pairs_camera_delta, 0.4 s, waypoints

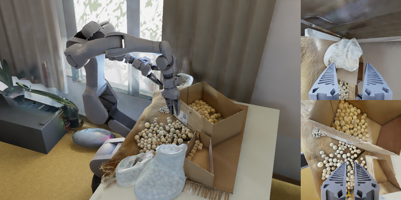R 140 73 1781, 19 84 51, 78 19 -60, 29. L 99 -147 2089, 88 48 -4, 34 -68 -65, 119. Camera 1232, 0 -83 -56

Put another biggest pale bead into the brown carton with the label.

R: position x=-120 y=+94 z=-8 rotation rx=-2.2 ry=-11.0 rz=-0.1 grip=+2
